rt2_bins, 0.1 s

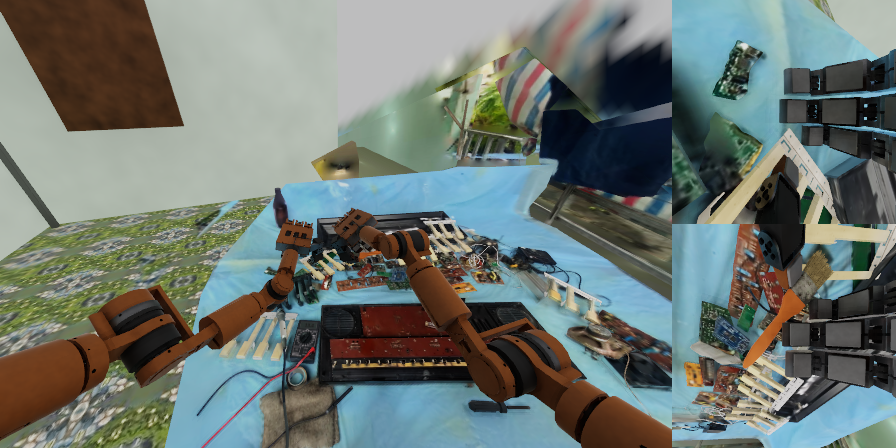R 760 -86 71, -19 -48 -85, -87 48 -8, 13, tips -138 -57 126, -143 -99 116, -84 -96 111, -64 -122 100. L 812 126 15, -10 7 -99, 69 72 -2, 10, tips -136 66 122, -133 104 117, -79 99 110, -57 125 99. Base. Camera 79 0 609, 86 0 -50, 0 -100 -1

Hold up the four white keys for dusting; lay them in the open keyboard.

0 128 128 128 128 128 128 231 128 128 128 128 128 128 128 128 128 128 128 128 128 128 128 128 128 128 237 128 128 128 128 128 128 128 128 128 128 128 128 128 128 128
